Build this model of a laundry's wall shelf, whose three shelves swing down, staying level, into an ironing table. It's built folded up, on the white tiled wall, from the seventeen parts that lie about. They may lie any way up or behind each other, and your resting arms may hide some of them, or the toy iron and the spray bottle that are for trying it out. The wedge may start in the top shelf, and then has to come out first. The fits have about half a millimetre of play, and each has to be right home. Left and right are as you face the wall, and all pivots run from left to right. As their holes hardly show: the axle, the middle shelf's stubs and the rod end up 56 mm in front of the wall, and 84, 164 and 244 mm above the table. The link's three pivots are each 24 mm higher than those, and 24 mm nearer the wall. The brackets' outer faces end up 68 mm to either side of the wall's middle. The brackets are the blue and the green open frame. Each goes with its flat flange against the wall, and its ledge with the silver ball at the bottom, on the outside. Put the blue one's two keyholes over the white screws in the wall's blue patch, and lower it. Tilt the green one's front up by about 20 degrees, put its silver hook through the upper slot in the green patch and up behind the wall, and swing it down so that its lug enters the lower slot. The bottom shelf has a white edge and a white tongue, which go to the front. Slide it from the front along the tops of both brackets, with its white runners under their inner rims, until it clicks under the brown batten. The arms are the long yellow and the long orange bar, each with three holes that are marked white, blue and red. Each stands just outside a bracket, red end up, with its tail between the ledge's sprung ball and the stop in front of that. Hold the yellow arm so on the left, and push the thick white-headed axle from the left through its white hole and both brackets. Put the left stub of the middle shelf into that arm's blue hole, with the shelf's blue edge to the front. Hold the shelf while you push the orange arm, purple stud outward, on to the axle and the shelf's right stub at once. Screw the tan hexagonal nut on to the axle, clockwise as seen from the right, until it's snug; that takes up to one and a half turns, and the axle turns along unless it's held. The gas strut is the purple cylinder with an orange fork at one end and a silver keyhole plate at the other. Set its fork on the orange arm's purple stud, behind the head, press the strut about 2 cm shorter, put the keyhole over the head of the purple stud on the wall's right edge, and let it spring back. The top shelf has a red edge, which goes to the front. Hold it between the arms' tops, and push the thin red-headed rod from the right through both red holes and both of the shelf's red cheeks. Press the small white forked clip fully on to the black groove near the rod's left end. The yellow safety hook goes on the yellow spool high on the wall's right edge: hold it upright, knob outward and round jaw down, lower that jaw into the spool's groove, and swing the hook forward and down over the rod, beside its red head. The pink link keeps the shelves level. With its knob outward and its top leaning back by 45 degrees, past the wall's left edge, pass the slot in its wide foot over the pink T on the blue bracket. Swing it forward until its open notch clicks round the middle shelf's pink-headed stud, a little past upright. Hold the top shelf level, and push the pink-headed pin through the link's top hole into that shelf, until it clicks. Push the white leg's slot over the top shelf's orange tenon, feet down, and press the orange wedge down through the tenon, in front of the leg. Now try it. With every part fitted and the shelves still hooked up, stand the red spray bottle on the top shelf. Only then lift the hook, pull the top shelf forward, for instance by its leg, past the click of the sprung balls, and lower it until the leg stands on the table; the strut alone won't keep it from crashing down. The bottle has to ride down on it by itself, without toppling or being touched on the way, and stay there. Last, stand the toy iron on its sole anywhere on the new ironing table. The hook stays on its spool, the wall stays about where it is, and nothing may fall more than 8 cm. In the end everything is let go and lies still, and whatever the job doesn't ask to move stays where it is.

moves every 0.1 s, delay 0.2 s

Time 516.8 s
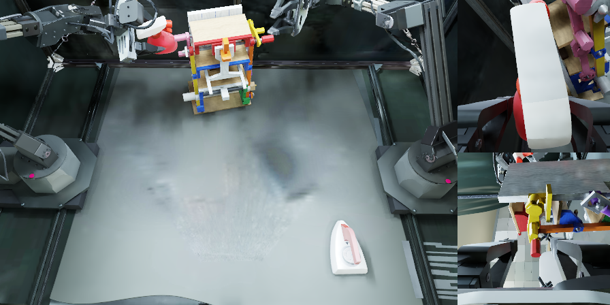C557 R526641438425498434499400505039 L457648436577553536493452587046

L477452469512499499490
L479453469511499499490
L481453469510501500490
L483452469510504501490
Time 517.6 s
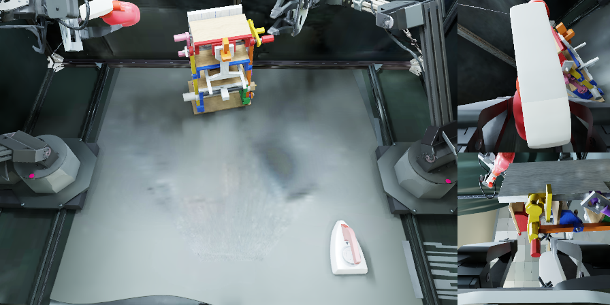C557 R526641438425498434499400505039 L443610411582537544497427568046

L507452472502514512490
L514457477500514514490
L527470485497513517490
L534479493496510518490
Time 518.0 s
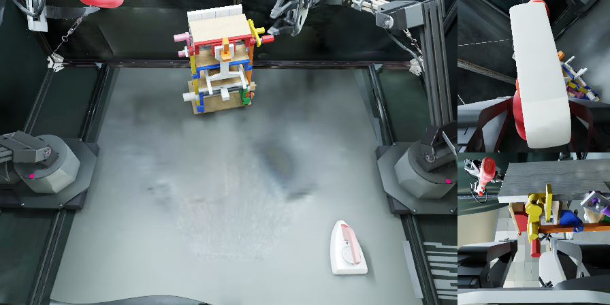C557 R526641438425498434499400505039 L442591398585542532516422560046

L530489501497507514490
L532497508496504512490
L536501514493501513490
L543503512492502514490
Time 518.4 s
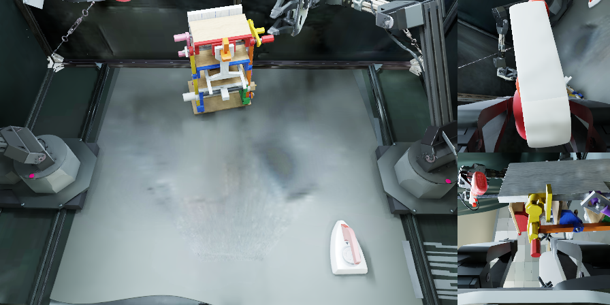C557 R526641438425498434499400505039 L451583393579558519538428559046

L543508514491501512490
L542511517490500509490
L541513519489499508490
L530510515492499505490
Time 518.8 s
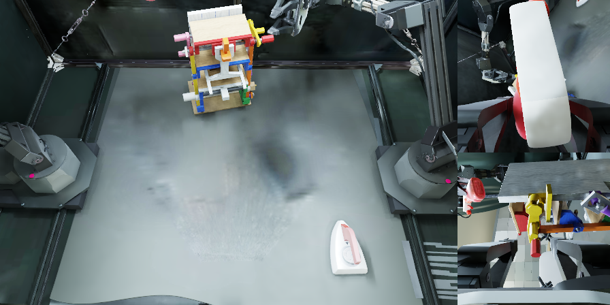C557 R526641438425498434499400505039 L464585396570571511550441563046

L529512515491500504490
L532513517489499503490
L535517521487498503490
L524512518490498502490
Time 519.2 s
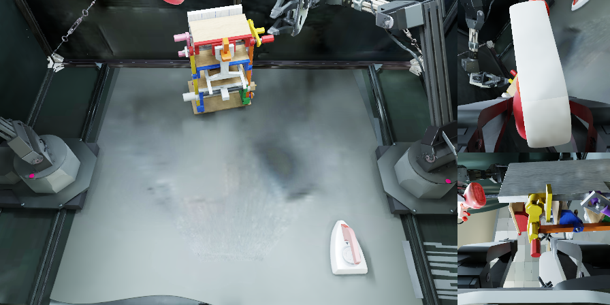C557 R526641438425498434499400505039 L475589400565576503554452568046

L523513519489498502490
L526515521487498502490
L528518523485498502490
L528520524483497502490
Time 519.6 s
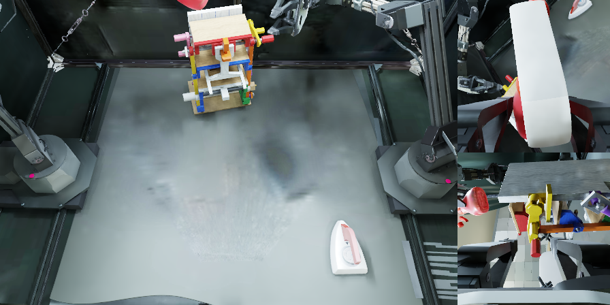C557 R526641438425498434499400505039 L485594404562578492556463574046

L526520523483497502490
L521517520485498501490
L515514517487498500490
L510513515488498500490
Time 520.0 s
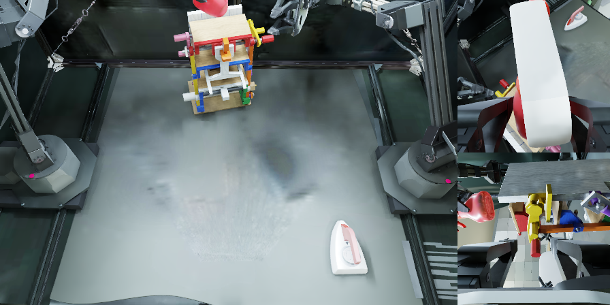C557 R526641438425498434499400505039 L495602411559578477556481581046

L508511514490498501490
L506508512492498501490
L502507510495499500490
L500506508
